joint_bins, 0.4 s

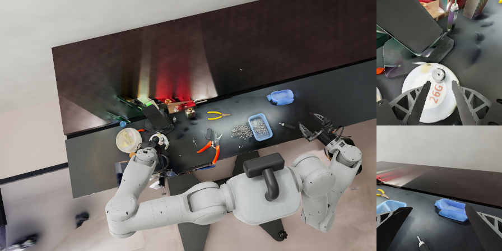R joints -131 -80 148 -107 25 4 69, 255 -413 162, 90 34 -26, 35 -94 -2, 82. L joints 110 12 -63 -112 -75 8 -6, 343 333 61, 46 -30 -84, -55 -84 0, 36. Camera 47 249 1413, 25 -6 -97, -25 -97 0

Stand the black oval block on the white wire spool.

128 128 128 128 128 128 128 255 119 150 150 120 117 107 127 125
